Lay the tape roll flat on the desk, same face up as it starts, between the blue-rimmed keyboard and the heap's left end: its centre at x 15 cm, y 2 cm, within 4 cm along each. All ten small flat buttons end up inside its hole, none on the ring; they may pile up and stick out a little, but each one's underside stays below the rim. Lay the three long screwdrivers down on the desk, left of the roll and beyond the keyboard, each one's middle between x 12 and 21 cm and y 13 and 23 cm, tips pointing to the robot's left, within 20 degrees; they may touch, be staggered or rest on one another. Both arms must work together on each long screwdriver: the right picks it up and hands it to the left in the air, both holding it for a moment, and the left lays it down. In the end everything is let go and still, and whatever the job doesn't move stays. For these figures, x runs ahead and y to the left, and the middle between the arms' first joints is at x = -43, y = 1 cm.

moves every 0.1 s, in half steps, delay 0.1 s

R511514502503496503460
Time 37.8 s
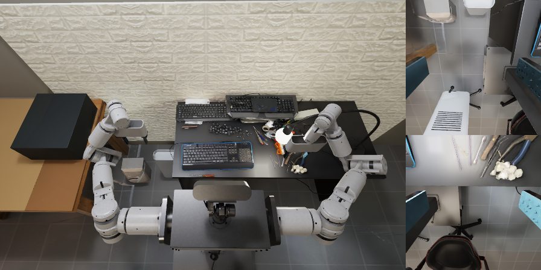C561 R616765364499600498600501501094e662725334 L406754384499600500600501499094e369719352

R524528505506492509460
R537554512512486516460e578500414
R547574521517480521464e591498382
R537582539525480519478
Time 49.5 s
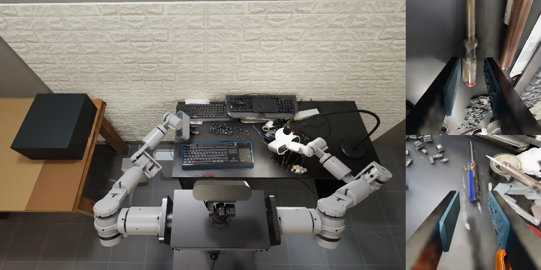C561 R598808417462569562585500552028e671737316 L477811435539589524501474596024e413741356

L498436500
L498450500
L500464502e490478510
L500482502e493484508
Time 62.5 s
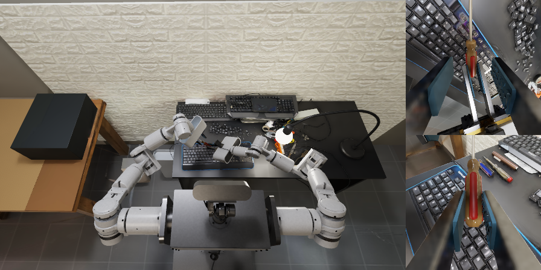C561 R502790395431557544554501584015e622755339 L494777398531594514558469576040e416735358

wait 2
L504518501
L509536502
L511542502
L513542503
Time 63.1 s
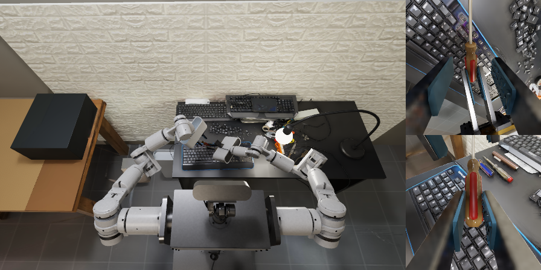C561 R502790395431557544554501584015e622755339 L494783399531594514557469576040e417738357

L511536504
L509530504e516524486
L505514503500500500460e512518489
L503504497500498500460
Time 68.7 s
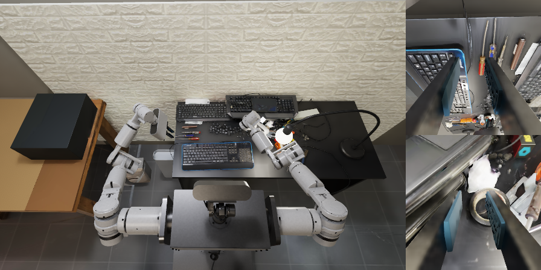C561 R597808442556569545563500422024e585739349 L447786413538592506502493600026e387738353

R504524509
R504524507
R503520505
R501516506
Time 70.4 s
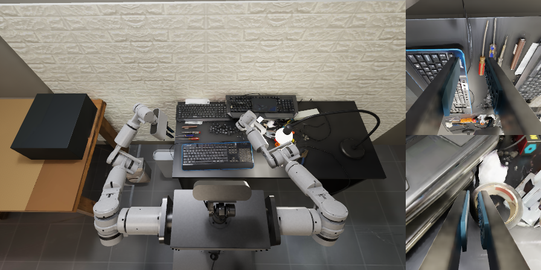C561 R588806440557567548562503422008e578740346 L447786413538592506502493600026e387738353

R385500467500462500493
R377504469500454500493
R379504471498452498493
R379504471498450498492e521530481
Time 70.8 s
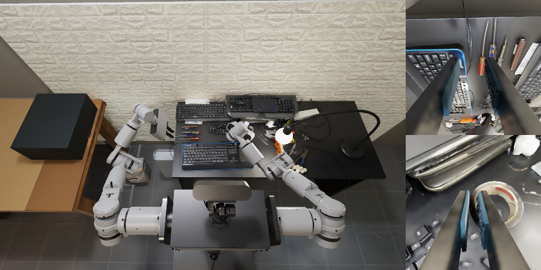C561 R561805435538567563584502446008e579753337 L447786413538592506502493600026e387738353

R382504472498450498492e523518491
R384504474498450498492
R380504473498450500492
R380504473498452500492
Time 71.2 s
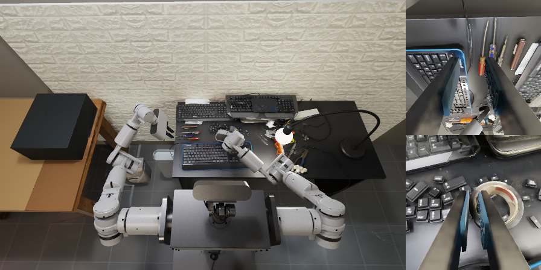C561 R535806429513568572598501482008e581757335 L447786413538592506502493600026e387738353

R380502473498450498492
R382502474498452500492e503486514
R393504476498456500492e502480518
R432522486500470498492
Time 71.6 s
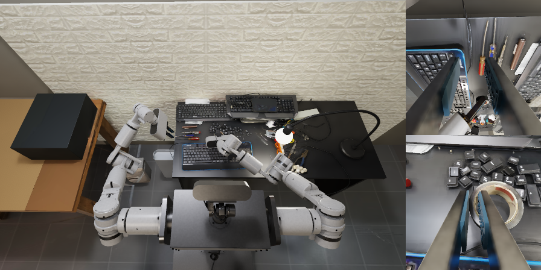C561 R511807423487570570598500518008e581757335 L447786413538592506502493600026e387738353

R466538493500486500492
R487534497
R498526498
R500512500
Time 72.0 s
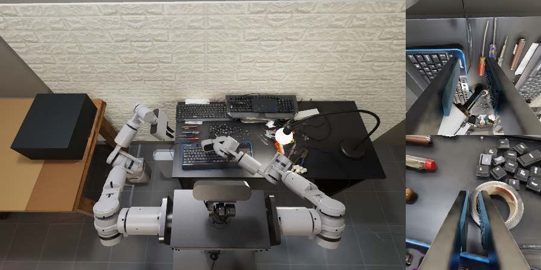C561 R506813423482570570597500524008e580756335 L447786413538592506502493600026e387738353

hold
hold
hold
R500500500500500500514
R500500500500500500511
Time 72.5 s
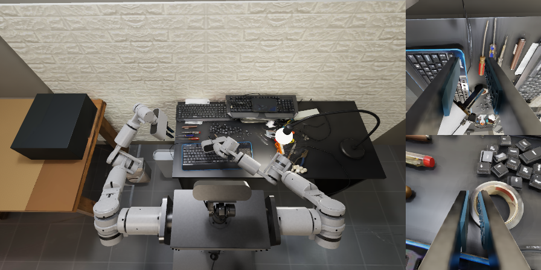C561 R506814423482569570597500525011e580757334 L447786413538592506502493600026e387738353

R500500500500500500508
hold
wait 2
R500482500
R500462500
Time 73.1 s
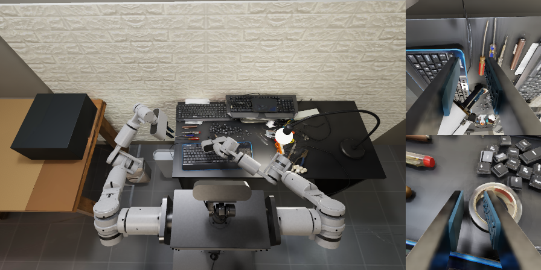C561 R506813422482570569597500524019e582757335 L447786413538592506502493600026e387738353

R533462499500504500500
R567470500500508500500
R598490499498512498500
R612502499498514498500
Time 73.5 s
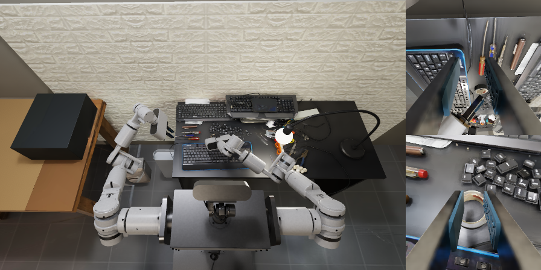C561 R517806422486570570598500520019e590758336 L447786413538592506502493600026e387738353

R623508500498516498500e591512505
R620508499498516498500e589506504
R620504497498514498500
R618502497498514500500
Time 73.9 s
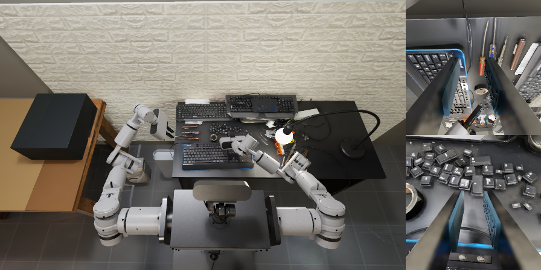C561 R543807421494571570600500509019e607760337 L447786413538592506502493600026e387738353

R604498496498516500500
R583496495498516498500
R545512501498508498500
R514528507
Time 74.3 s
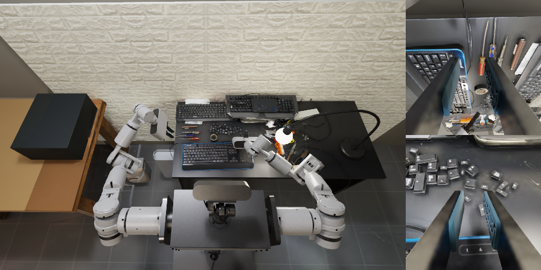C561 R560808421501572569600499499019e618761335 L447786413538592506502493600026e387738353

R501524506
R501514504
R500506502
hold
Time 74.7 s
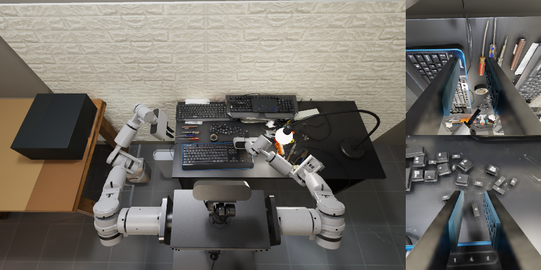C561 R561811422501572569600500499019e619762334 L447786413538592506502493600026e387738353

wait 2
R502512498
R505520497
R504520499
R501518504
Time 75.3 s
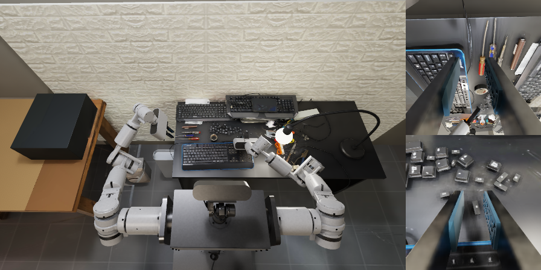C561 R561814422501572569600500499019e619763333 L447786413538592506502493600026e387738353

R499514504
R500508502
hold
hold
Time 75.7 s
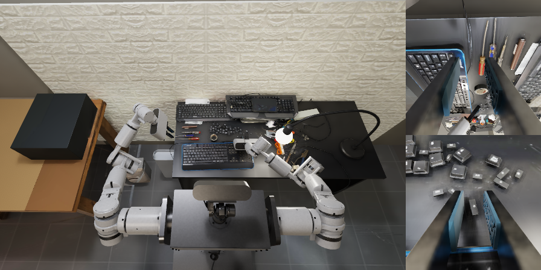C561 R561816423501572569600500499019e618763333 L447786413538592506502493600026e387738353

hold
hold
R500500500500500500487
R500500500500500500487
hold
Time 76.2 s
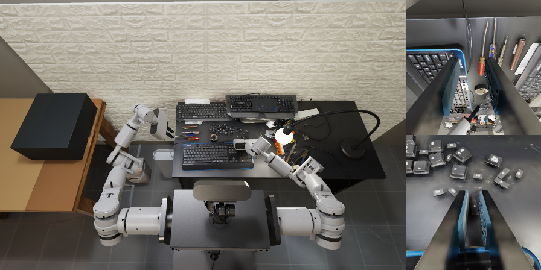C561 R561816423501572569600500499005e618763333 L447786413538592506502493600026e387738353

hold
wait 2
R499480494
R498460490
R454460496498490500500
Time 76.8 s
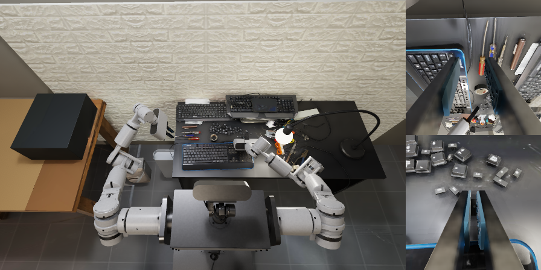C561 R560812421501572569600500499005e616762334 L447786413538592506502493600026e387738353

R413466502496482501500
R387476506494480501500
R378486506494480499500
R374490502496482501500
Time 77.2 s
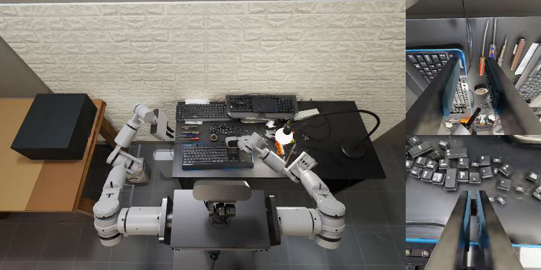C561 R540808422492575565599500512005e605758338 L447786413538592506502493600026e387738353

R376494502496486501500
R392500501498488500500
R408506501498490500500
R437512501
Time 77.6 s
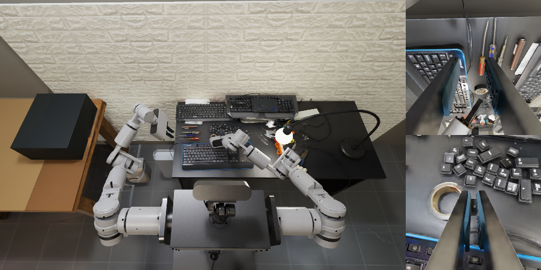C561 R517809422486577562598500522005e589754340 L447786413538592506502493600026e387738353

R457514499
R482512500
R496502499
R500500500
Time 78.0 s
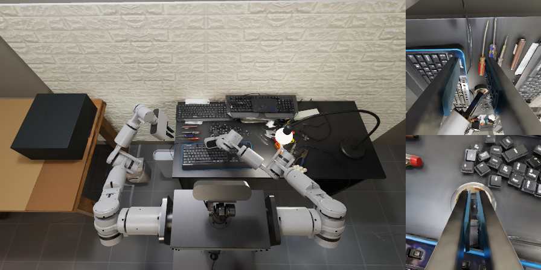C561 R511810422485577562597500523005e583752339 L447786413538592506502493600026e387738353

hold
hold
hold
R500500500500500500517
R500500500500500500517
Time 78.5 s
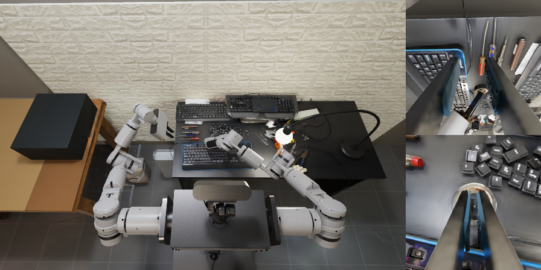C561 R511810422485577562597500523013e583752339 L447786413538592506502493600026e387738353

R500500500500500500508
hold
hold
hold
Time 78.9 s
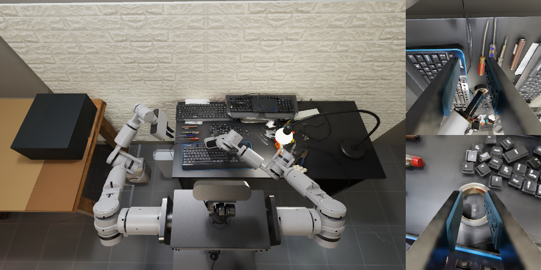C561 R511810422485577562597500523021e583752339 L447786413538592506502493600026e387738353

R515490503500508500500
R529482504500518500500
R554484503500532500500
R575484504500544500500
R584488502500548498500
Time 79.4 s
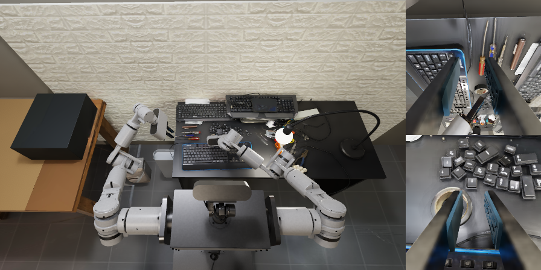C561 R523807423500577564600500500021e582751340 L447786413538592506502493600026e387738353

R588490502498550498500
R590494501498552500500e490478512
R590494501498554500500e491474514
R578502502500544498500
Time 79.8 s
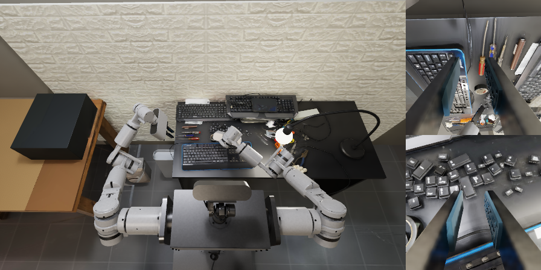C561 R542806423525578558592500461021e579749341 L447786413538592506502493600026e387738353

R564512503500536500500
R538522506500520500500
R514530507
R503522505
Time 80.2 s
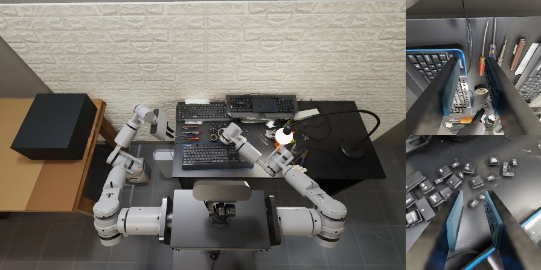C561 R551810425534577554584500446021e578746341 L447786413538592506502493600026e387738353

R502514502
R500506500
Re504492507
Re504492507
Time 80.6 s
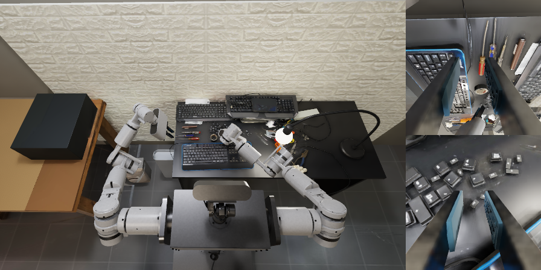C561 R551812424534578553584500446021e577747341 L447786413538592506502493600026e387738353

hold
hold
hold
R505510505
R510518510
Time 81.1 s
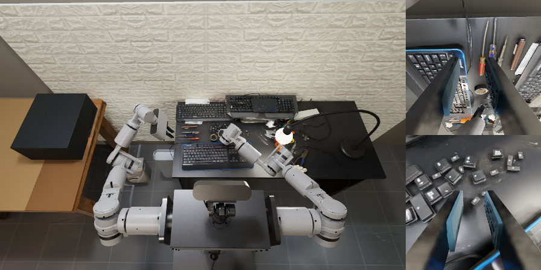C561 R551812425534578553584500446021e578746342 L447786413538592506502493600026e387738353

R509518506
R505518503
R503514503
R500508502
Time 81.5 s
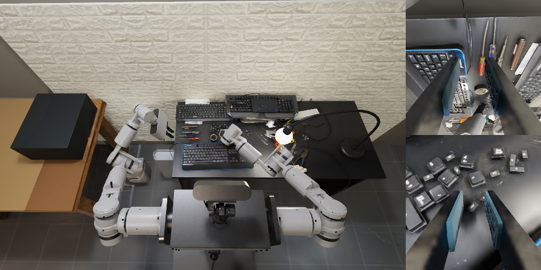C561 R553816427534577553584500446021e578746342 L447786413538592506502493600026e387738353

R500504500500500500485
R500502500500500500485
R500500500500500500494
hold
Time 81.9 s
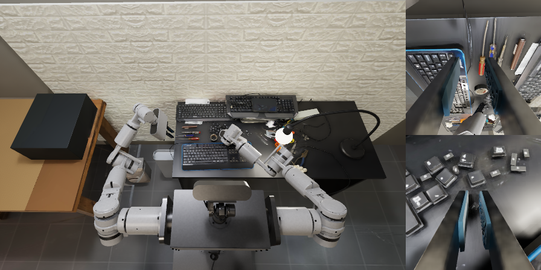C561 R553816427534577554584500446010e578746342 L447786413538592506502493600026e387738353

hold
hold
R495480497
R492460491
R448460495500478500490
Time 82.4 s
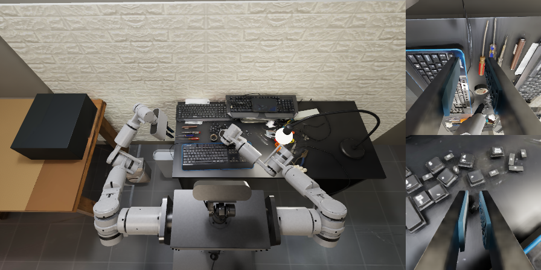C561 R552812425534578553584500446010e578746342 L447786413538592506502493600026e387738353

R406468500500458500490
R394478500500450502490
R387484500500444502490e508492507
R408490499500444500490e525496511
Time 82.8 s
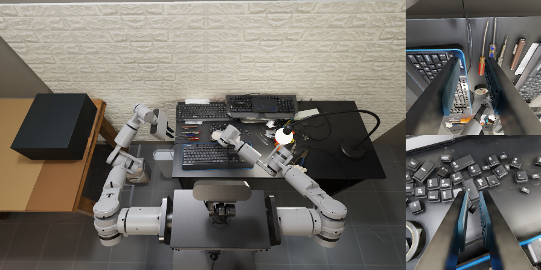C561 R530807425512578562598500480010e580746342 L447786413538592506502493600026e387738353

R427494501500444500490
R445506500500452502490
R455512499500458500490
R463518500500474500490
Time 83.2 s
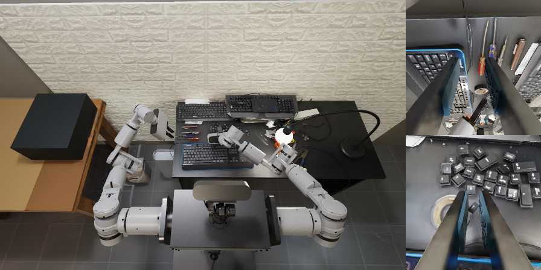C561 R516807425488578562598500519010e584747344 L447786413538592506502493600026e387738353

R469520500500492502490
R484512499
R493502497
hold
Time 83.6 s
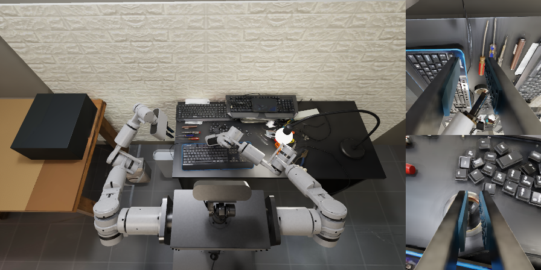C561 R513810426486578562598500522010e584747343 L447786413538592506502493600026e387738353

hold
R500500500500500500514
R500500500500500500512
R500500500500500500508
hold
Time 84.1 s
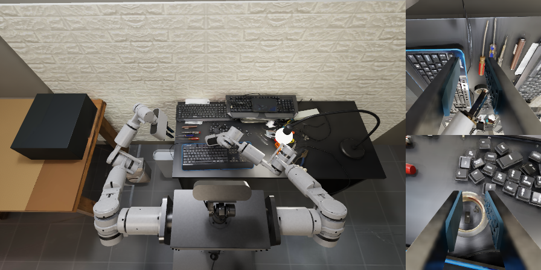C561 R513810426486578562597500522022e584747343 L447786413538592506502493600026e387738353

hold
hold
R515492501498508500500
R529484502498518500500
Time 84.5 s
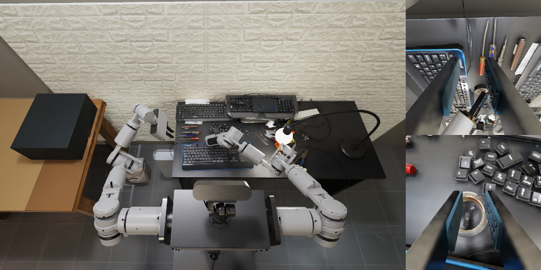C561 R514810425487578561598500520021e584747343 L447786413538592506502493600026e387738353

R558482502498536498500
R582484501496548499500
R590488499496552501500
R598492498496554501500
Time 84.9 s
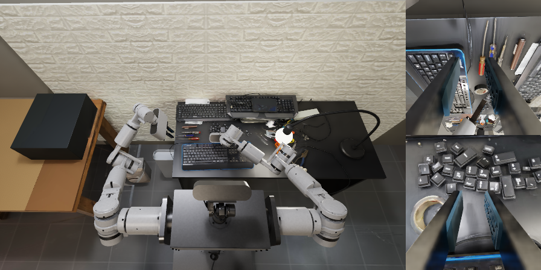C561 R530807425507580560599501487021e583745344 L447786413538592506502493600026e387738353

R599494495496554501500
R598494498496554501500
R587502498496548499500
R575510498496542499500
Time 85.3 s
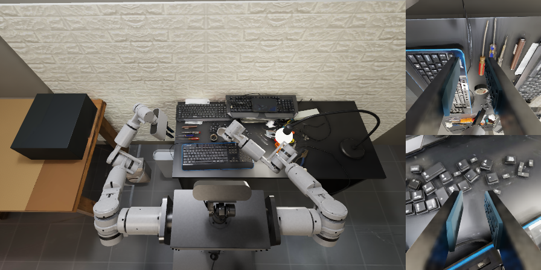C561 R550806425530581550586500449021e582743345 L447786413538592506502493600026e387738353

R544522503498522500500
R516530507500506500500e501494504
R505524505e501494504
R503514505
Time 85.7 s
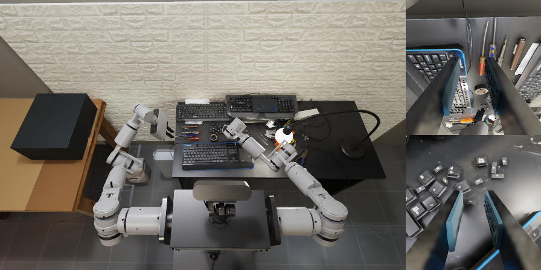C561 R557811425535582546580500440021e581741346 L447786413538592506502493600026e387738353

R500506502
hold
hold
hold
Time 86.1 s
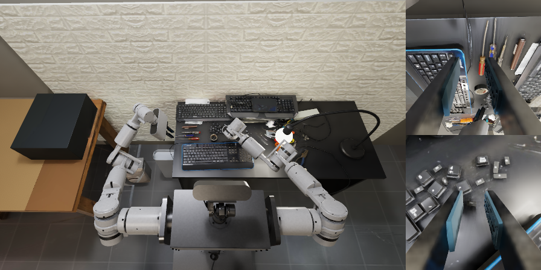C561 R557812426535582546580500440021e581741346 L447786413538592506502493600026e387738353

hold
R498508502
R497518505
R499520504
R502516502
R502512502
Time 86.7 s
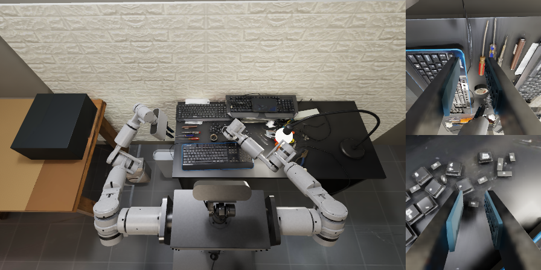C561 R557815426535581546580500440021e579741345 L447786413538592506502493600026e387738353

R500508502
R500504500500500500487
R500502500500500500487
hold
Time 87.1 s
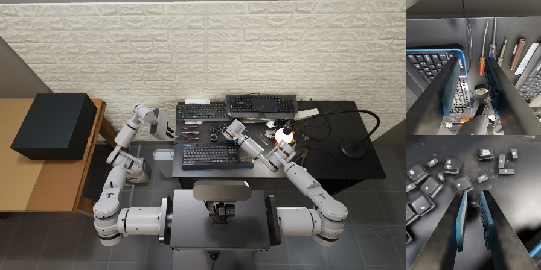C561 R557816427535581547580500440010e579741345 L447786413538592506502493600026e387738353

hold
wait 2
R497482497
R494464493
R460462494500482500500
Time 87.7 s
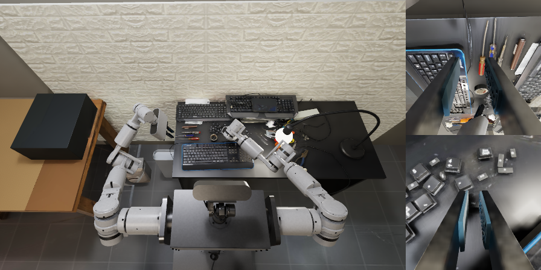C561 R556813426534582546580500440010e580741345 L447786413538592506502493600026e387738353

R431468494500466500500
R411476495500456500500
R401484497500450500500
R401488497500450500500
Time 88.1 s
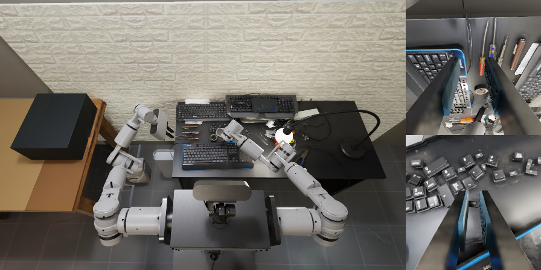C561 R539807425519582555595499468010e580742345 L447786413538592506502493600026e387738353

R403488496500450500500
R411494495500450502500
R421498492500450502500
R437510493498458500500e511496506
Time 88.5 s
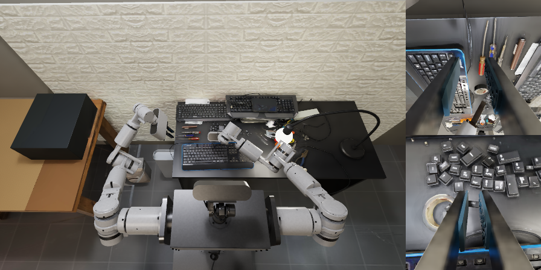C561 R519806424496582558600500507010e580742345 L447786413538592506502493600026e387738353

R447518493498466500500e505496503
R460520496500482502500
R473520500500494502500
R485512497
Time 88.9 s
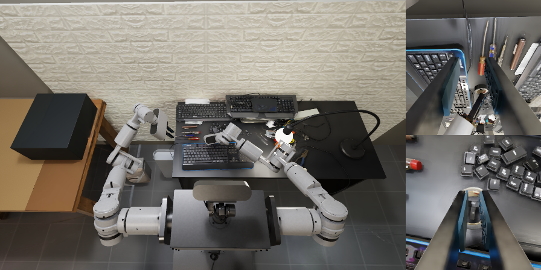C561 R510810423487582556597500522010e580742345 L447786413538592506502493600026e387738353

R494502499
hold
hold
hold
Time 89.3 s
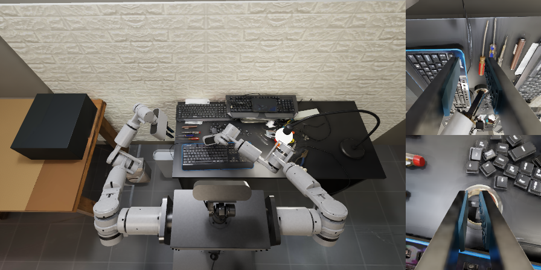C561 R510810423487582556597500523010e579742344 L447786413538592506502493600026e387738353

R500500500500500500508
R500500500500500500508
R500500500500500500505
hold
